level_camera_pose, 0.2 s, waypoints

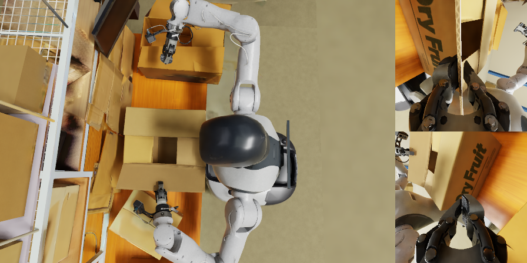R -153 1112 530, -30 54 -78, -31 72 62, 0. L -169 1150 -45, -16 56 81, 3 -82 57, 3. Camera 1485, 0 99 17, 100 0 0
R462778382470554422469572562000 L458787239484556581503418557003

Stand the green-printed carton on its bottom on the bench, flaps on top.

R462778382469554422468571562000 L457787239483556581503418557017
